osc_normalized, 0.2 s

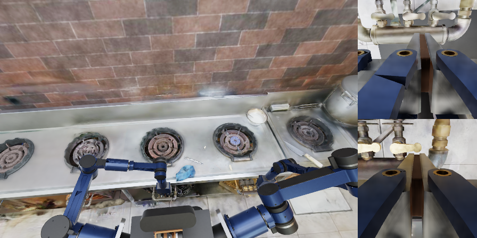R 241 -591 -11, -2 0 -100, -1 -100 0, 0. L 245 48 19, -1 -1 -100, -7 -100 1, 0. Camera -108 -28 1222, 64 -4 -77, -8 -100 -2

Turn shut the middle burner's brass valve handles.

[-0.005, 0.010, 0.080, 0.000, -0.004, 0.001, 1.00, 0.000, 0.000, 0.000, 0.000, 0.000, 0.000, 1.00]
